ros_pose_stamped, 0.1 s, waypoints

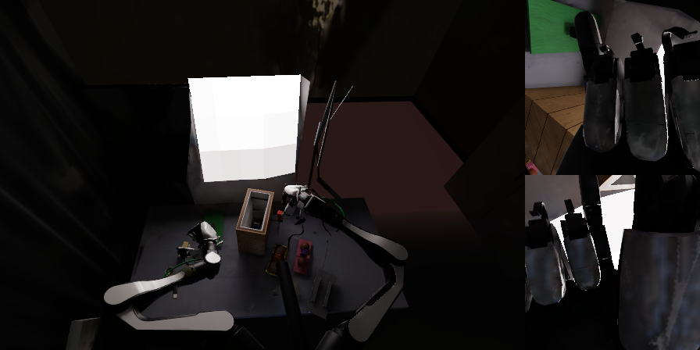R 506 -40 241, -8 53 -84, -99 2 11, 55, tips 15 110 75, 17 30 82, 19 75 9, 38 72 0, 53 70 -9. L 340 355 201, 0 45 -90, 100 -6 -2, 54, tips 27 -114 71, 28 -35 74, 21 -77 4, 37 -74 -6, 52 -73 -17. Camera -126 69 1165, 67 -1 -74, 0 -100 1
right_pose: {position: {x: 0.5061, y: -0.0399, z: 0.2406}, orientation: {x: -0.661, y: 0.697, z: 0.228, w: 0.161}}
right_gripper: {position: 0.0553}
right_thumb: {thumb_x: 0.0155, thumb_y: 0.1099, thumb_z: 0.0753}
right_index: {index_x: 0.0167, index_y: 0.0298, index_z: 0.0816}
right_middle: {middle_x: 0.0189, middle_y: 0.0753, middle_z: 0.0094}
right_ring: {ring_x: 0.0377, ring_y: 0.0724, ring_z: -0.0004}
right_little: {little_x: 0.0529, little_y: 0.0702, little_z: -0.0087}
left_pose: {position: {x: 0.3403, y: 0.3554, z: 0.2011}, orientation: {x: -0.709, y: -0.667, z: -0.158, w: 0.166}}
left_gripper: {position: 0.0540}
left_thumb: {thumb_x: 0.0267, thumb_y: -0.1141, thumb_z: 0.0710}
left_index: {index_x: 0.0277, index_y: -0.0346, index_z: 0.0745}
left_middle: {middle_x: 0.0210, middle_y: -0.0768, middle_z: 0.0037}
left_ring: {ring_x: 0.0372, ring_y: -0.0740, ring_z: -0.0062}
left_little: {little_x: 0.0524, little_y: -0.0729, little_z: -0.0173}

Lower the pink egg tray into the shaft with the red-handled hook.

right_pose: {position: {x: 0.4970, y: -0.0199, z: 0.2510}, orientation: {x: -0.629, y: 0.729, z: 0.240, w: 0.125}}
right_gripper: {position: 0.0517}
right_thumb: {thumb_x: 0.0155, thumb_y: 0.1100, thumb_z: 0.0753}
right_index: {index_x: 0.0167, index_y: 0.0297, index_z: 0.0816}
left_pose: {position: {x: 0.3395, y: 0.3563, z: 0.2007}, orientation: {x: -0.709, y: -0.666, z: -0.161, w: 0.167}}
left_gripper: {position: 0.0602}
left_thumb: {thumb_x: 0.0267, thumb_y: -0.1135, thumb_z: 0.0710}
left_index: {index_x: 0.0277, index_y: -0.0349, index_z: 0.0744}
